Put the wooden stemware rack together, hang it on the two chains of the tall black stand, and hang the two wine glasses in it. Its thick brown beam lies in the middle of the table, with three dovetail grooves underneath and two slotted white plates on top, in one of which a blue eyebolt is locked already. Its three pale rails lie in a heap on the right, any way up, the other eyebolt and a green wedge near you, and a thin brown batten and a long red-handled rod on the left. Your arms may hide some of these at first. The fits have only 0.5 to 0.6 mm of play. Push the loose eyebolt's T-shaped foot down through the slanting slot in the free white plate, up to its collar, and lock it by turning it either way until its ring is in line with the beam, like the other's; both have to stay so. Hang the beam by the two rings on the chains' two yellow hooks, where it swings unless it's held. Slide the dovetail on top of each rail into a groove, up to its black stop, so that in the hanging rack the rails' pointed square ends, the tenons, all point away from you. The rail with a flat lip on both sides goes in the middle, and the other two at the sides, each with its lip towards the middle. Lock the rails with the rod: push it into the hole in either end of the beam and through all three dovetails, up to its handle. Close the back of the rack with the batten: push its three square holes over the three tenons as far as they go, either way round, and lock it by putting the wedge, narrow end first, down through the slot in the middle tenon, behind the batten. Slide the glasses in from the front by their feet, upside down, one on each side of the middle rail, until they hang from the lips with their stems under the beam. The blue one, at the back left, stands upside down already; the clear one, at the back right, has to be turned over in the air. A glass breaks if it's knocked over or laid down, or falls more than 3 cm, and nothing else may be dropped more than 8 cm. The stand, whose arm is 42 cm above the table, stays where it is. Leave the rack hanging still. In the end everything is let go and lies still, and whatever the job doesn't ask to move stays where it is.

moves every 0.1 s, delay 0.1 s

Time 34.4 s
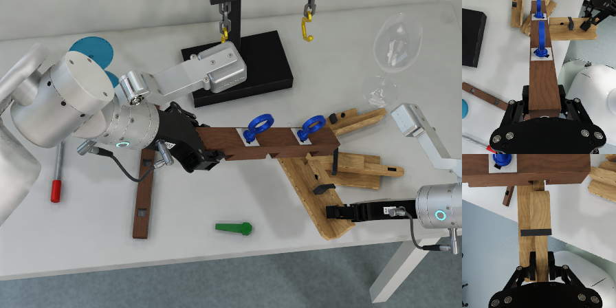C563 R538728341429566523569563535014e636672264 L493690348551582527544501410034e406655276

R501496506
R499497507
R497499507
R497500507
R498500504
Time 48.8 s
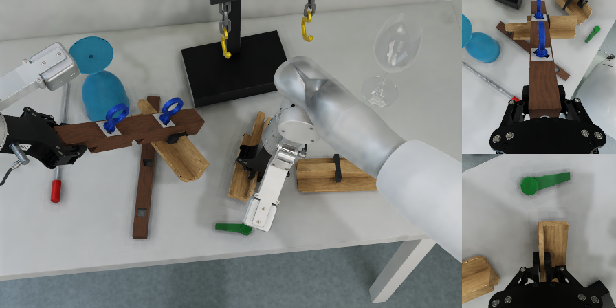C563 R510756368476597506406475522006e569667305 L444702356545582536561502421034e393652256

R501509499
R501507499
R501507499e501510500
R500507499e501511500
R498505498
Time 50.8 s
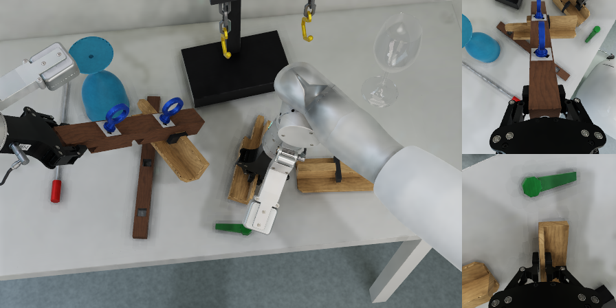C563 R510760367476597505405475521016e569670305 L444702356545582536561502421034e393652256

hold
R502500501
hold
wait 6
R500497500
R501494500
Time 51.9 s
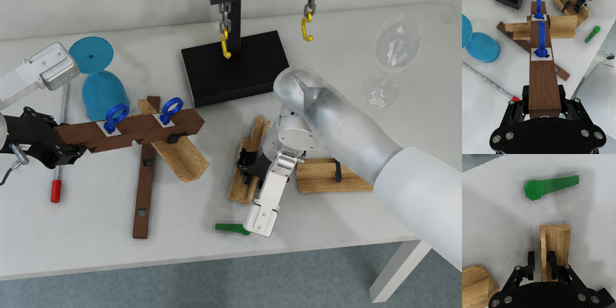C563 R510760367476597506405475521018e570670305 L444702356545582536561502421034e393652256

R502488499
R501483498
R501477499
R501475499
R500474499500500499538 L493500496
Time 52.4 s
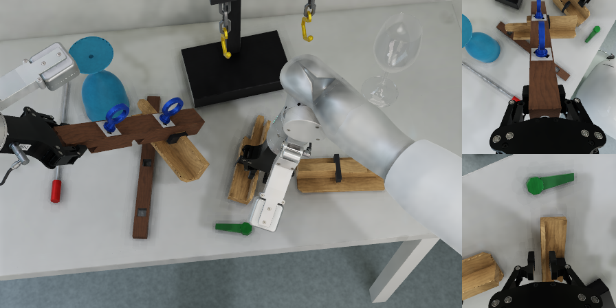C563 R512751367476597506405476521018e572666305 L444702356545582536561502421034e392652255

R498476497500500497538 L487500493
R494479496500498496527e494492500 L477501488
R491483495500497495508e490494500 L474500486
R492488497500498497500 L478500489
R493491498500499497500 L483500491
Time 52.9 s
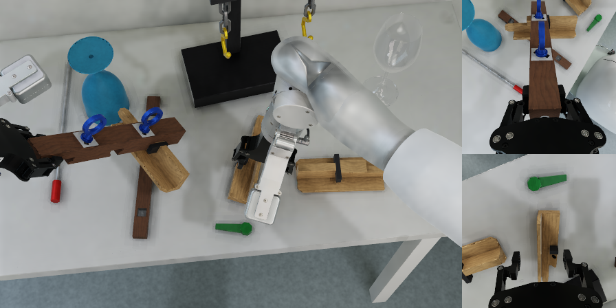C563 R511742365483598505403483518056e571661304 L435702351545581537562502421034e390653250

R495493498500499497500 L485500491
R493494497500499498500 L485500492
R496495498500499498500 L489500494
R496496498 L491501495
R496497498 L493501496
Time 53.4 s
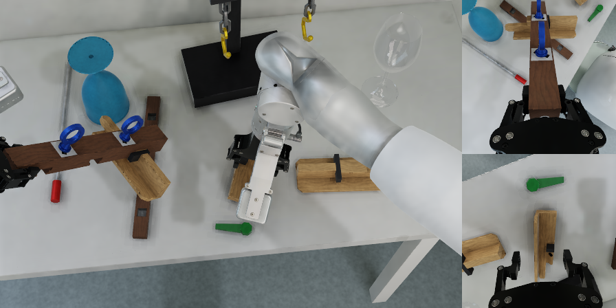C563 R510740365488599506402487517056e568659304 L428702348545581537561502421034e388655245

R496497498500500499500e493492499 L494500496
R496497498e491491499 L494500496
R499497500501499497500 L493500496
R499498500 L494501496
R497499498 L496501498
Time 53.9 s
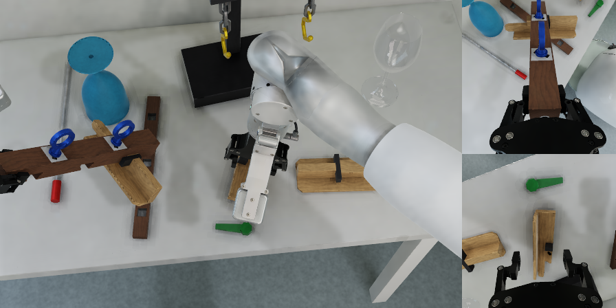C563 R509739364490599506402489516056e566657304 L425702346545581537561502421034e387656243

hold
hold
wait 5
R499501499502500499500
R498503498503501498500
R497507496507501497500
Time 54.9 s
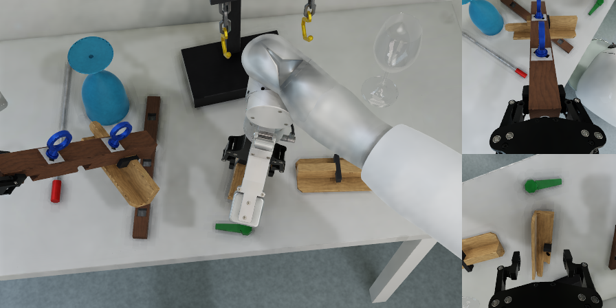C563 R508739364492599508402490517056e566656303 L425703346545582537561502421034e387656243

R496510495510502496500
R495513491512502494500
R494515491514502493500
R494515490514501493500
R494513490512500494500
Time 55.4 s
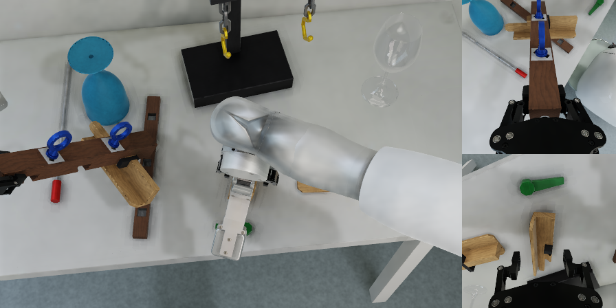C563 R506745361501595532402495521056e567652303 L425703346545582537561502421034e387656243

R495510492509500495500
R497506495505500498500e499507501
R497504497504500498500e500508502 Le501494498
R496506496504501498500 Le501493498
R494507494505501498500 L500498501
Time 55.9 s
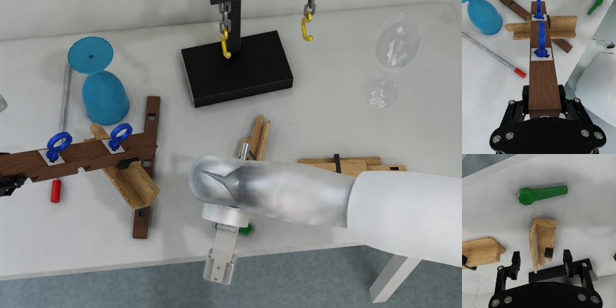C563 R505748359507590543402497522056e565653303 L425703345545582536561501421034e387655243

R497507495505501498500 L501498501
R498507496504500497500
R497506496504500497500
R498504497e499508501
R499503498e503507502
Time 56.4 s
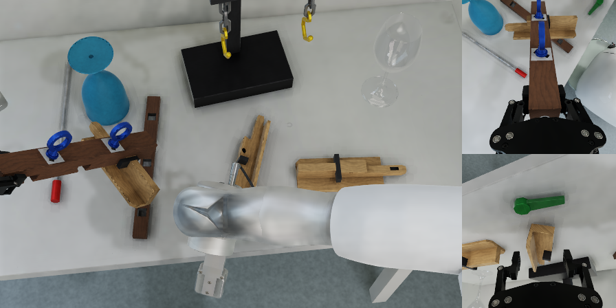C563 R504750358511586550403499523056e562654303 L425703346545582536561501421034e387654243

R498502499
hold
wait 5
R501504502
R502508505
R503513507
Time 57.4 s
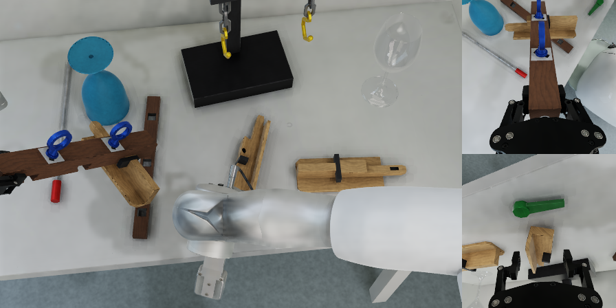C563 R504752359510586550403499523056e562657303 L425702346545582537561502421034e387654243

R503515508500499500500
R504514507
R503508504e503512502
R502506503e503513502
R501507503
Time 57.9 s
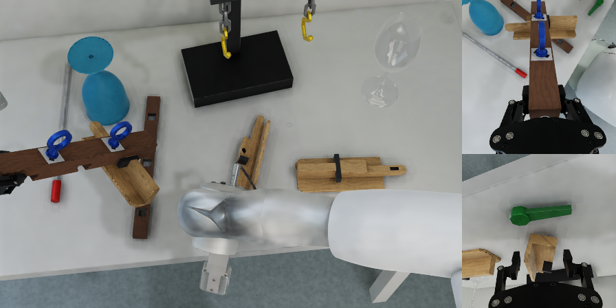C563 R504757361510586550402499521056e562661304 L425702346545582537561502421034e387654243

R502508504
R502507504
R502505502
R502505503
R501506503e502511501
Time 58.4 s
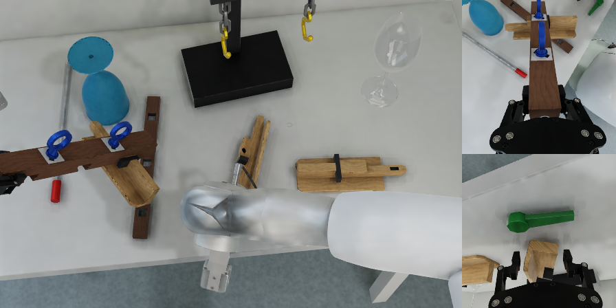C563 R505760363510586550402498522056e562664304 L425702346545582537561502421034e387654243

R502504502500500499460e502510501
R501503499499501500460
R501500501500500500460
R501500500500500500462
R501500500500500500462
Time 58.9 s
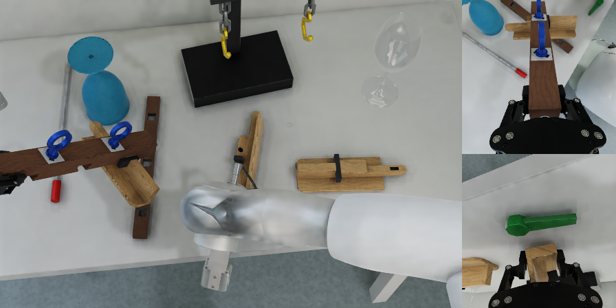C563 R505761364510586550402499522039e562666304 L425702346545582537561502421034e387654243

R501500500500500500462
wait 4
R500496500
R500492500
R500483501 L500501500
R499476501 L501501500
R498471497499499503490 L505501499500499497490
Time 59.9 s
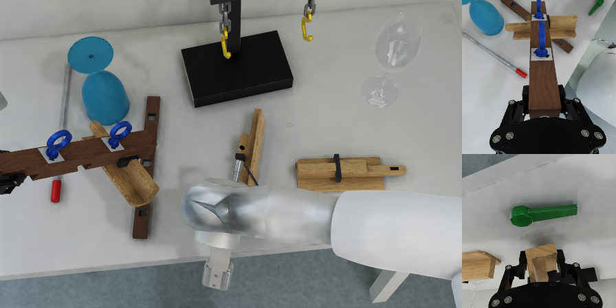C563 R506756363511586549402500522039e566663304 L425702346545581537561502421034e387655242

R498468492498498505490 L510502497501499495490
R500468485496497509490 L517504495501499490490
R499469479495496512490 L523505495501499486490
R499481486497498508490 L514505496501500491490
R498483483496497509490 L516505495501500490490
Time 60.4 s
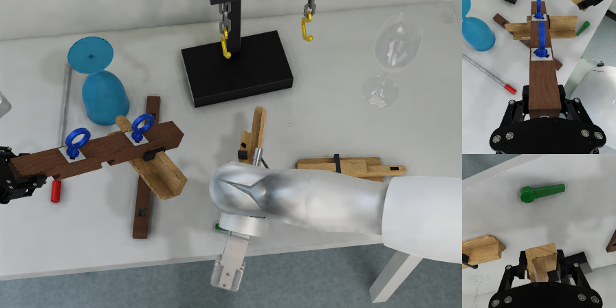C563 R506743356497590543402488519039e579655303 L433703345556573539562494422034e386658240

R499479476494496513490 L524504495502499485490
R501481483496497510490 L519505495501499489490
R499481482496496510490 L518507495501499489490
R499478475494495513490e533493487 L525504495502499485490
R500481483497497510490e525494489 L519505493500500489490
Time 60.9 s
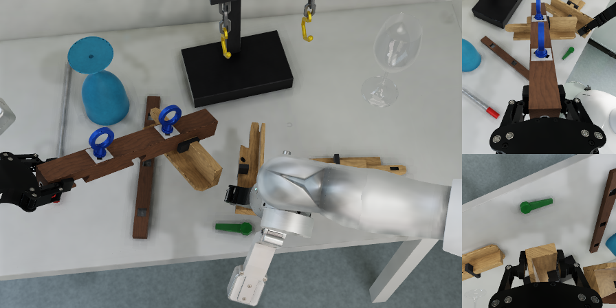C563 R507733344475592532406469515039e595653299 L445704343572554544560483422034e385663236

R500481482497497509490 L518507494500500489490
R499477476494496513490 L525506495502499485490
R500480483496497510490 L519508493500500489490
R500481483496497510490 L519508493500500489490
R499477475494495513490 L525505494502499484490
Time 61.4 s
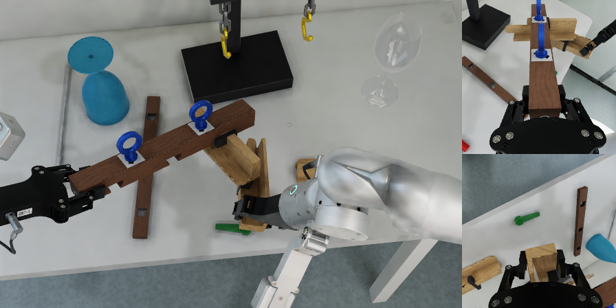C563 R507725335459589522411456513039e607653293 L455705343580538546557475422034e384666235

R501482483496497510490 L520507493500500488490
R500483482496497510490 L519509493499500489490
R500478475494496513490 L525505494501499485490
R501482482496497510490 L521508492500500489490
R501482482496497510490 L521510492500500489490
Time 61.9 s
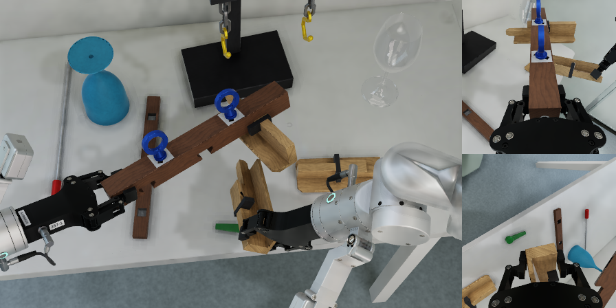C563 R509715325442581511420441513039e619655285 L465707340586517548551465422034e385668238

R500478476494496513490 L526506494502500485490
R501483483496497510490 L522508493500501490490
R501483482496497509490e513511487 L522509492499501490490
R500480479495496511490e514512485 L523504494501500487490
R500483483496497510490 L522507492500501489490
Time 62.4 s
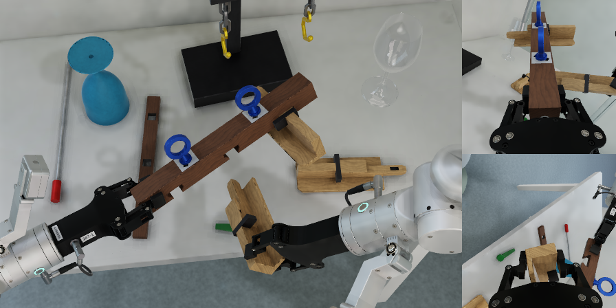C563 R510706314427569499432428515039e626659279 L476708340586495550544458421034e386670245

R498485488496498509490 L520507492500501490490e506514514
R495485491496497508490 L518505494501500490490e506515513
R496488495498498506490 L514504494500501493490
R495492502499499504490 L509504495500501496490
R494495504 L505500497
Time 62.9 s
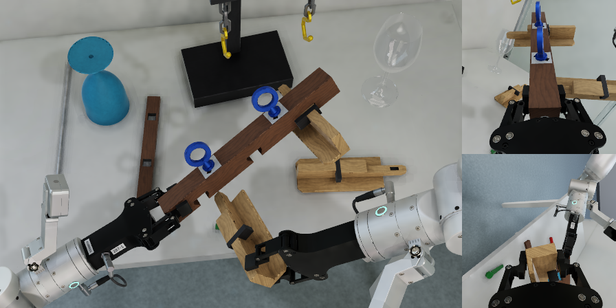C563 R508700310420560493440422517039e629661276 L483710338585483550538454420034e389675251

R493496505 L504500498
R493495505 L503499498500501498490
R495496504500500501490 L503499498
R496497505 L502500498
R495498506
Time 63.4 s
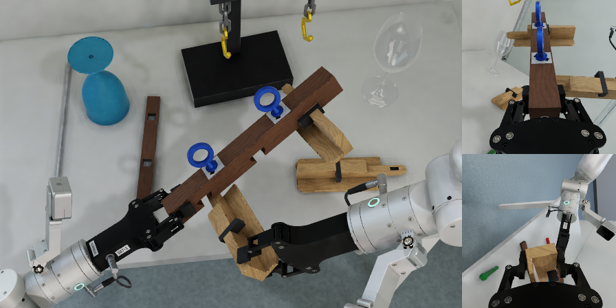C563 R506699312420559492441422518039e627660278 L484710338585482550537453420034e389675253

R495498505
R497498502 L501499498
R498498501 L501499498
R498498500
R498498500
R498498500
R498498500
hold
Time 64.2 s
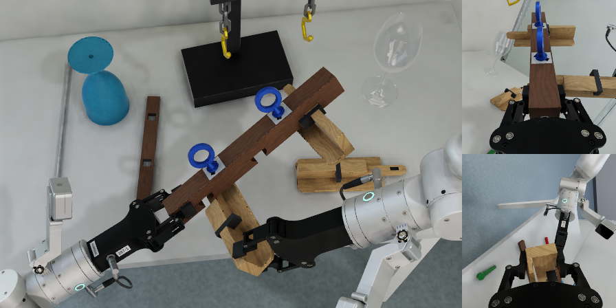C563 R505699313420559492441421518038e626661279 L484710338585481550536453420034e389676253

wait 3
R500501500498501503490 L500501500502499497490
R500502500496502506490 L500502500504498494490
R502505499495503507490 L501504500503497493490
R502506498495503507490 L500504500503497493490
R502506498497501503490 L500503500502499496490
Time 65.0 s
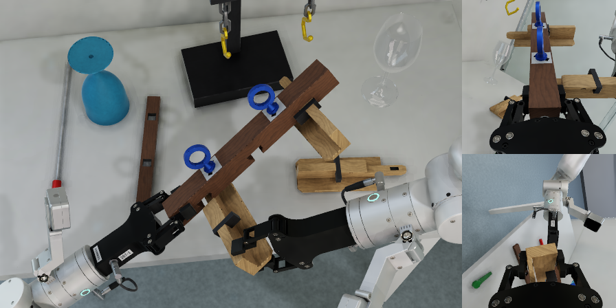C563 R504698313414550492450417524038e628663278 L484710337581470551535455418034e391679255

R502505498 L501503501
R501503499
R501502499
R501502499
R501503499
R501502499
hold
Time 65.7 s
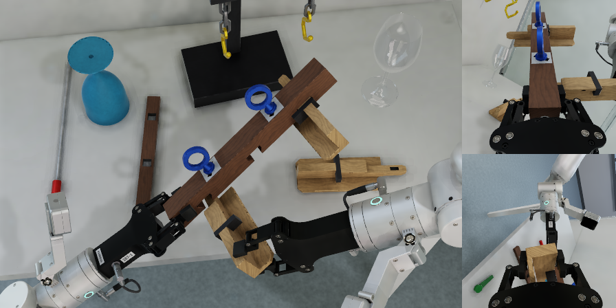C563 R504699313414550491450417525038e628664277 L484711337581469551535455418034e391680256

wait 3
R499500501
R498499502
R497500504
R496500506
R496500507
R496501507
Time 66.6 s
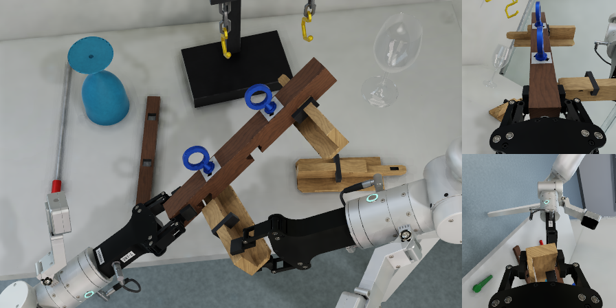C563 R503699315414550491450417525038e627664279 L484711337581469551535455418034e391680256

R497503507
R497504506
R498503504
R498502504
R498502505
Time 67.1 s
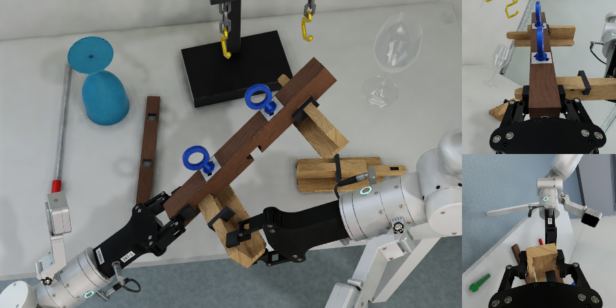C563 R502701317414550491450417525038e625664281 L484711337580469551535455418034e391680256

R498502505
R499502504
R499501502
hold
hold
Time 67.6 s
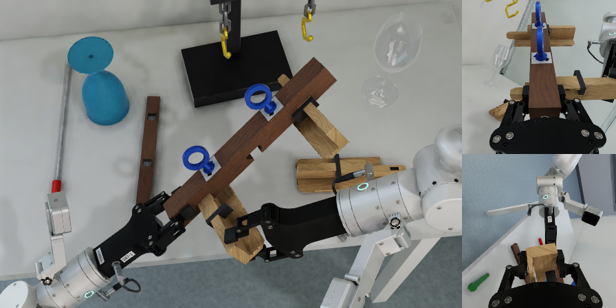C563 R501701318414550491450417525038e624665282 L484711337580469551535455418034e391680256

hold
R498502503
R498503506
R497504508500501500507
R497505509
R497504508
R498504507
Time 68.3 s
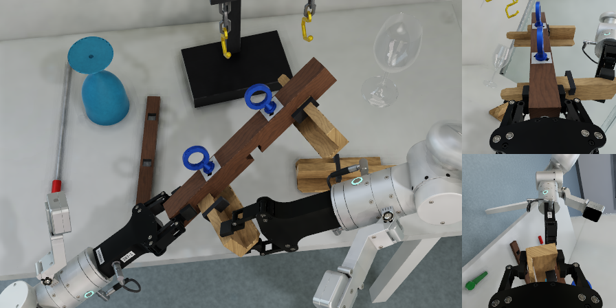C563 R500703322414550492450417525038e623665283 L484711337580469551535455418034e391680256

R498503505
R498503505501502500500
R498503505502503499500
R499502504501503499500
R499502504501503499500
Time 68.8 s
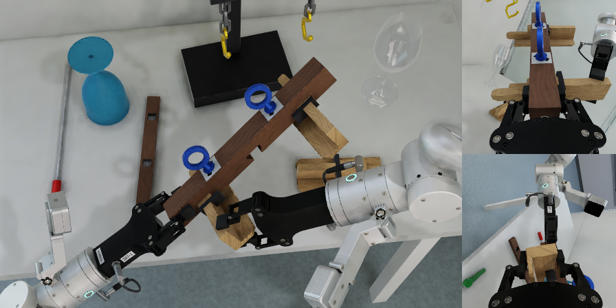C563 R499704324414550495450417526038e622665284 L484711337580469551535455418034e391680256

R499502505502503499500
R500502504502503499500
R500502504 L501499498
R501502504 L501499498
R500501503
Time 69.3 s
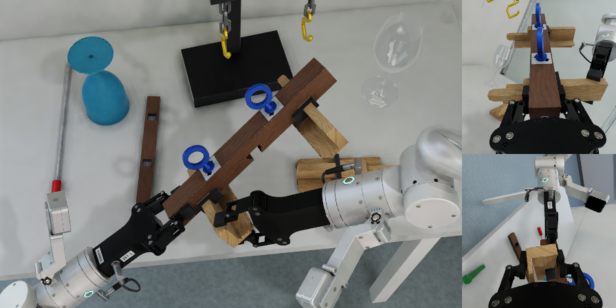C563 R498705325414551499450417525038e622665284 L484711338580469551535455418034e391680256

R500501502
R501501502
R501501502
R501501502
R501501502
R501501502
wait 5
R501500501500500500514
R501500501500500500513
R499499498500500500509 L499501503
R499499497 L498502504
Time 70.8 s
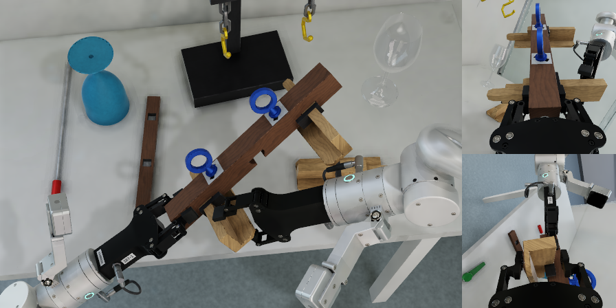C563 R499706327414552500450417526050e622665284 L484711336581469550534455417034e391680256

R499499497 L498501503
L499501502
L499501502
hold
hold
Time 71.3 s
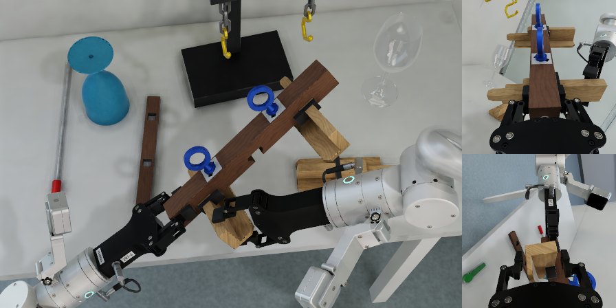C563 R498706326414552500450417526050e622665284 L484711337581469551535455418034e391680256

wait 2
R503498500
R506496500
R513492500
R518489500
R523490503499502499500 L496499499
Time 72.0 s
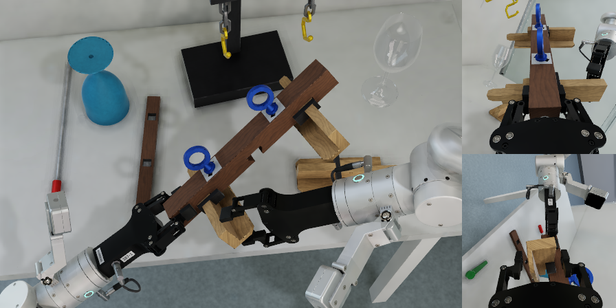C563 R503703326414551500450417526050e625664281 L484711337581469551535455418034e391680256

R526493506498504497500 L492498500
R530499511496507494482 L483495500
R532504515494510492482 L477492500
R521505512496508495488 L483493501
R520506512496508495500 L483493501
